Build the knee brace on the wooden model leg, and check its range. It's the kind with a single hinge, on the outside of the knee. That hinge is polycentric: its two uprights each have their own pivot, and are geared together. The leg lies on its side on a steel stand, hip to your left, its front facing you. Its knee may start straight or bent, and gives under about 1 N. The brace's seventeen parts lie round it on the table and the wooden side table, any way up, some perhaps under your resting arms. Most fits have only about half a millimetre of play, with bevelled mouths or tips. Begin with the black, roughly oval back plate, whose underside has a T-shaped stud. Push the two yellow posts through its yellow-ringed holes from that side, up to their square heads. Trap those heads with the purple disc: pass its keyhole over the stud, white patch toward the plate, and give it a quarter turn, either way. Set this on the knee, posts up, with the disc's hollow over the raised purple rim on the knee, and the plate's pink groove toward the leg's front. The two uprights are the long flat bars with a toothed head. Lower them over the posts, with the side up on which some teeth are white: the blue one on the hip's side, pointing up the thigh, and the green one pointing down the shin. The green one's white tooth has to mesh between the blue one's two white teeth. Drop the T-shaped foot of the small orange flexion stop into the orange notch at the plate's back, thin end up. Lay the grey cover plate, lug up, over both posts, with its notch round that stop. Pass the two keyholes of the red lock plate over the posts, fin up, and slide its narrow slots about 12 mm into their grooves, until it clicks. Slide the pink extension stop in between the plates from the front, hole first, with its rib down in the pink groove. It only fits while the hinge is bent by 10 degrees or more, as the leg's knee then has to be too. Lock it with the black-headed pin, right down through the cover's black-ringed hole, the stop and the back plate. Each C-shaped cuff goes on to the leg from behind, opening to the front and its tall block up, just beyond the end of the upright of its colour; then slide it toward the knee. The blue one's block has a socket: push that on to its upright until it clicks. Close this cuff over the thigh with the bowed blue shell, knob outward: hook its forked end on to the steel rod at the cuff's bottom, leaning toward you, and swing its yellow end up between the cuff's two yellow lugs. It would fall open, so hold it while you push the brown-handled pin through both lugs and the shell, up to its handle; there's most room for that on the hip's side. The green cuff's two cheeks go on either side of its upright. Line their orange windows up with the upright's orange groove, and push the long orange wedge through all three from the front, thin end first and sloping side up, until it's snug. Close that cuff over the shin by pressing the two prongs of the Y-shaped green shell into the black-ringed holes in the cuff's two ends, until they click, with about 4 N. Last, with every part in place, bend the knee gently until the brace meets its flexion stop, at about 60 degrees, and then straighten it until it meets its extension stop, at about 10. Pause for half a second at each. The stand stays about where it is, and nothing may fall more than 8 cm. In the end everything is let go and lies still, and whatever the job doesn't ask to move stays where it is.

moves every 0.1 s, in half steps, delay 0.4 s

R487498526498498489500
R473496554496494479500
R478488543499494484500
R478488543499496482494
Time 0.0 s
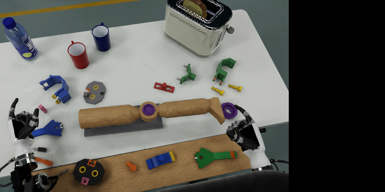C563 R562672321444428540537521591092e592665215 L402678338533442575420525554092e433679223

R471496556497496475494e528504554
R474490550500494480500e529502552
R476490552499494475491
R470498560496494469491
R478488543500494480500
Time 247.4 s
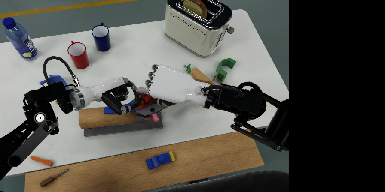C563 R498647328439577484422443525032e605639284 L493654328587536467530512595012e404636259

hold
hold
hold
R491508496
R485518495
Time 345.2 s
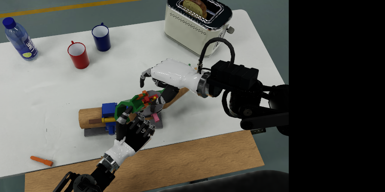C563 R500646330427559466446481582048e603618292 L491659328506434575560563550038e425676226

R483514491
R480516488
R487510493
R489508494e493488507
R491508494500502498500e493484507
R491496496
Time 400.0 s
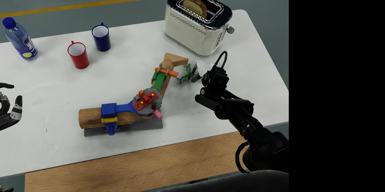C563 R545712386436570530540498591019e574646294 L423627322580476555440462571022e402657207

R504426503496494511490 L538508505500510522500
R504426499493494513490 L535510507500510522507
R499426494493492515490 L538510505499510524507
R500428492493494513490 L536508505500510522505
R494430487491492515490 L538506505500510522507
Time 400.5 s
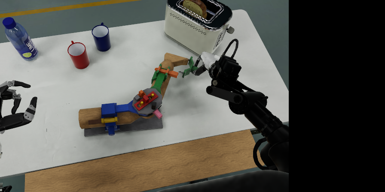C563 R546697386429566525537504593019e584642294 L432629323587493549454453575025e399654209

R487430483491490515490 L538508505499510524506
R487432483493490513490 L536508505500510522500
R480436478491490515490 L536508505500510522507
R479438474489490516490 L538508505499510524507
R477440473491488517490e520452504 L538506505499510524505
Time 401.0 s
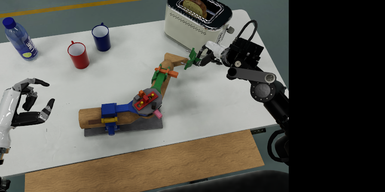C563 R543679382419557514528517594019e591635295 L442633325590513541472446579032e396651214

R477440471491488515490 L538506505500510522507
R476438467489488514490 L538506505500510522507
R474448465489490514490 L536506505500510522505
R474448465491490515490 L538504505501510525507
R469454458487488514490 L540506505499510524507
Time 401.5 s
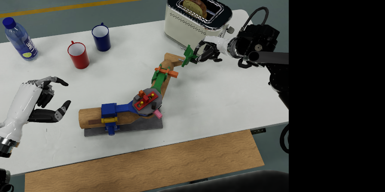C563 R537665374411545499515531594019e595627295 L451636326589533532491443582037e394648220

R469462460487490514490 L538504505500510522505
R467462459489490514490 L538504505502512523505
R465472451485490513490 L540506505500512522505
R466474453487490514490 L537506507500510520500
R464476454487490514490 L538504505502510523500
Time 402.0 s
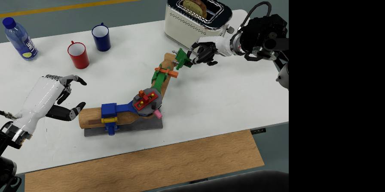C563 R528655362406531485500544590019e599617295 L461639327582552524511444582043e394645228

R461486448483490515490 L540506505500510522500
R461486450485490513490 L540504505500510520500
R461494450485492513490 L537504507500510522500
R455496447483492513490 L539504507501510525500
R457500445481490513490e495484503 L540502505502510523500
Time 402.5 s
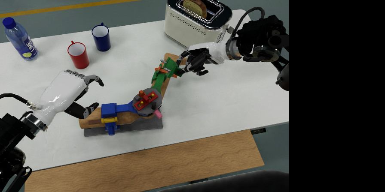C563 R519650349405515472485556581019e600612294 L471643328571569516530450581045e395643238

R455504447483490513490e493484505 L540512505501510518500
R453492457487494514490 L535518507501508515500
R459502458488494512490 L532518504500506512500
R470506466490494508490 L526512503500504508500
R475506473491496506490e491488506 L514504503
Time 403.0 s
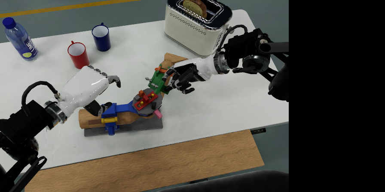C563 R508650335407499464473566570019e599612295 L480646329557582511546458578045e398640248

R477506479491498506490e489480506 L504502501
R478492486497498507490
R482496486497498506490
R486502487
R488502490497498504490e489484504
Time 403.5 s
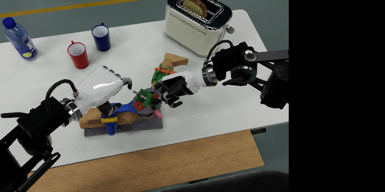C563 R501652327408489462466571562019e597611296 L485649330552585509551461577045e401640253

R488500490497498504490e489480504
R485488493499498504490
R487496491497498504490
R491500492
R494500497
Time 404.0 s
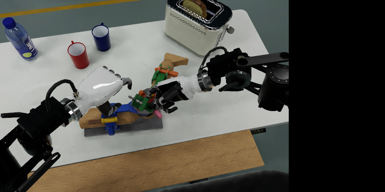C563 R498653325409486462464571560019e596610297 L485649330552585509551461577045e401640253

R496498499e496490501
Re496490501
R496490499
R496494499
hold
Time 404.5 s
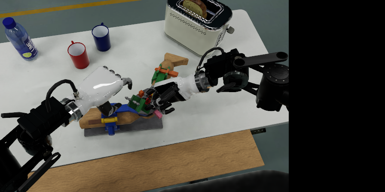C563 R497654324409484462463572558019e595609297 L485649330552585509551461576045e401640253

hold
hold
hold
hold
hold
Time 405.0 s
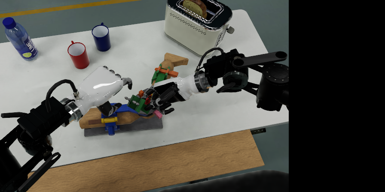C563 R497653323409484461462572558019e595608297 L485649330552585509551461576045e401640253

L508512501
L512520500
L513524498
L506514499498500498500
L506512499
L506514501
L506516501
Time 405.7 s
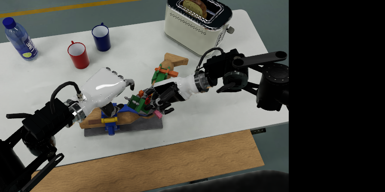C563 R497653324409484461462572559019e594608297 L487652330552585509551460576045e402642253

L506516501
L506516499498498498500
L504512499
L502506498498500500460
L500502500500500500460
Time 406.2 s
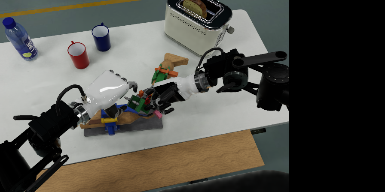C563 R497653324409484461462572559019e594608297 L488655330553585509551460576045e403643254

L500500500500500500468
L500500500500500500469
L500500500500500500469
hold
hold
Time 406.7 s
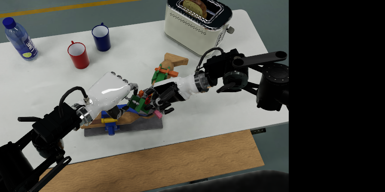C563 R497653324409484461462572559019e594608297 L489656330553584509550460577035e404645253

hold
hold
R500500500500500500520
R500500500500500500520
R500500500500500500512
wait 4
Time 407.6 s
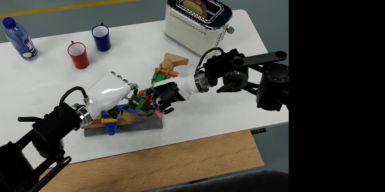C563 R497653324409484461462572559029e595608297 L489656330553584509550460577035e404645253

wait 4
R526504511
R555508521
R574510520
R576506508498502502500
R560504503
R563504502 L498502498495494493490
R564502496 L498502498492490486490
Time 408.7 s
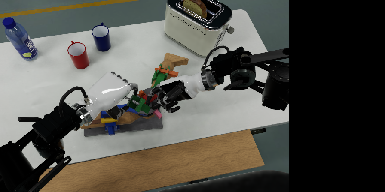C563 R505654325410483460461571558029e598608295 L489656330553584509550460577034e404645253

R562504497 L500504498492490486490
R535502500 L500502498495494493490
R529502499 L500500498497494493490
R531500498 L500500498496492491490
R531502500 L501502496496494491490
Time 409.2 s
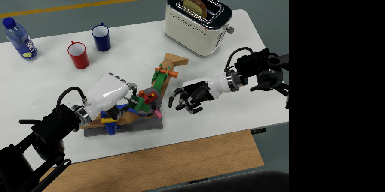C563 R520654324410482460460572557029e606607290 L489656330558581509543460581034e404647252

R526502501 L500500498496494491490
R522502500502502498500 L500502500495494493490
R518502499 L500500498497496495490
R515500499 L500500498499498496490
R514500501 L500500500499498496490
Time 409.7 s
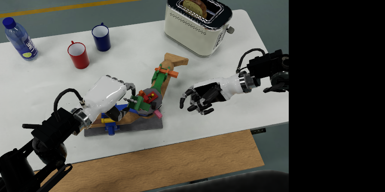C563 R527654324410482460460572557029e610607286 L489656330563577510536460585034e405649251

R512500500
R508502501 L498500498494490487490
L496502497488480475490
L499508496486480477490
L499506496488484479490
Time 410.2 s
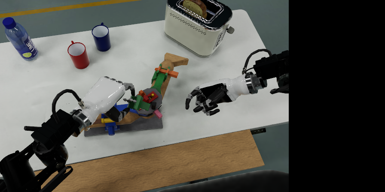C563 R530654323410483460461571558029e611606285 L489657330565575510533461586034e406652249

L501502496494492489490
hold
hold
hold
hold
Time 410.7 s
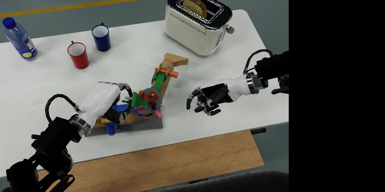C563 R530654323410483461461571558029e612606284 L488657330575565513514465592034e407656247

R492500500512506502500
R484500501522514504500
R482500497525516507500
R482502497529516506500
R482502497531516506500
R480500496531516508500
R481502494529516508500
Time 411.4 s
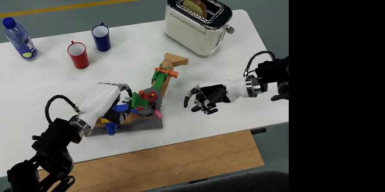C563 R527654324407486466465561571029e615606281 L488657329575564514513465593034e408657246

R479502494529516508500
R479502494529516508500
R479504492529516506500
R477504494529514506500
R475502493527514507500
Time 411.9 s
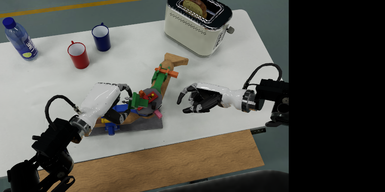C563 R522654325403489477475533591029e619607276 L488657329575564514513465593034e408657246

R475502493527514509500
R473504491529514510500e489556514
R473504493527516509500e485568513
R477514492523516508500
R475508493525516509500
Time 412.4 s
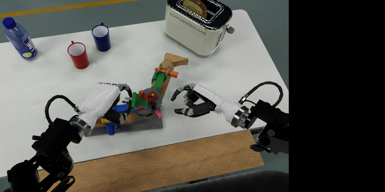C563 R517653325401488489489503599029e618615276 L488657329575564514513465593034e408657246

R481534490517520507500
R480540486505512507500
R479520492501506506500
R484502499504504503500
R486502499502504502500
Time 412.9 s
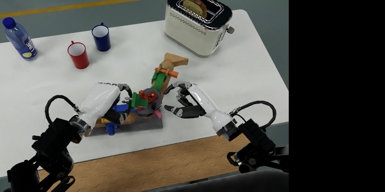C563 R511651326401484499504470595030e615636273 L488657329575564514513465593034e408657246

R488498500504504503500e480540478
R486500499504504503500e479544474
R485510495502504502500
R490504498
R496502499
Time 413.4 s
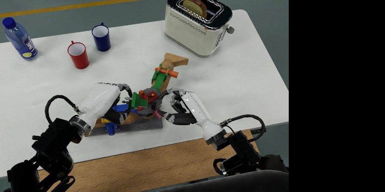C563 R507652325402481502509465593030e610650268 L488657329575564514513465593034e408657246

Re495514485
Re495514485
R496504497
hold
hold
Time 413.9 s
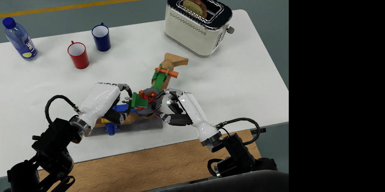C563 R505652325402481504511463592030e607655265 L488657329575564514513465593034e408657246

hold
hold
hold
hold
hold
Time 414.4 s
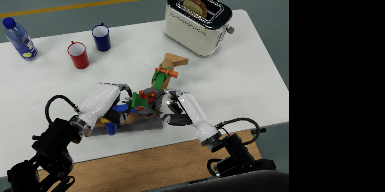C563 R505653325402480504511464593030e607656264 L488657329575564514513465593034e408657246

R488498500
R477496502500500502500
R473494501e470532486
R484496499e475534473
R487504495497498504500
R486500499
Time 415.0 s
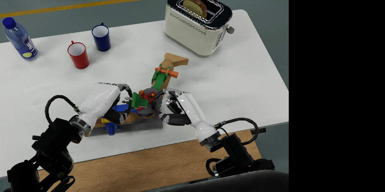C563 R503653325402480504511465593030e605658264 L488657329575564514513465593034e408657246

R486496499e475524481
R486496499e472528474
R485502495497500504500
R488498500
R492498500
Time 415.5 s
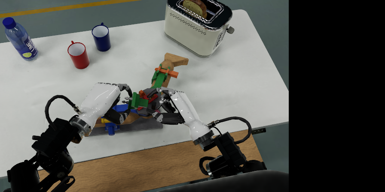C563 R500651326402480503511463592030e600663261 L488657329575564514513465593034e408657246

R496498499500498502468e488510486
R498498500500498502468e490510486
R500502498498500502485
R500500498500500500485
R500500498500500500485
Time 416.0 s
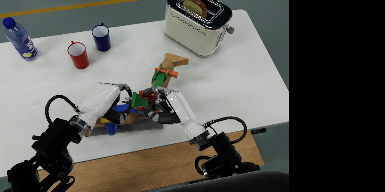C563 R497651326402478503511464593019e596667259 L488657330575564514513465593034e408657246

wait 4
L500500500500500500520
L500500500500500500520
L500500500500500500516
L500500500500500500505
hold
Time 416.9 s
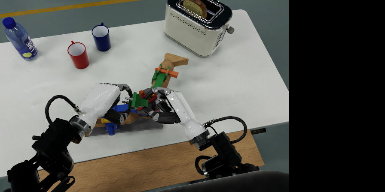C563 R497651326403478503511465593019e595667257 L488657329575564513513465593035e408657246

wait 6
R528500501496502499490 L478484498500500498500
R559500501494506497490 L456466494501498496500
R559506501495506495490 L454470493
R553524510491504494490 L458478494501496492500
R555536519489506494490e524490470 L454480495505492485500
